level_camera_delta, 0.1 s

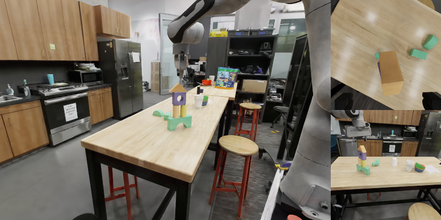R 83 80 934, 0 100 3, -6 -3 100, 78. Camera 405, 0 29 96, 100 -2 0

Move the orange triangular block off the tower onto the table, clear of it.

R494505513497494501500
